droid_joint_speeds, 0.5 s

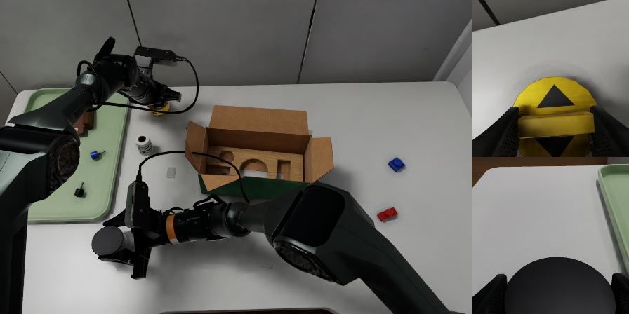R joints 54 146 -83 -51 -50 28, 219 244 43, -7 96 -27, 100 7 -3, 62. L joints -11 143 -116 -1 39 2, 585 187 43, 46 -10 -88, -22 -98 0, 40. Camera -1 -2 698, 53 -1 -85, -2 -100 0

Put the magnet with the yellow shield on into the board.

[0.06, -0.39, 0.68, 0.82, -0.19, 0.79, 0.50, 0.00, -0.34, 0.40, -0.15, 0.12, -0.39, 0.72]
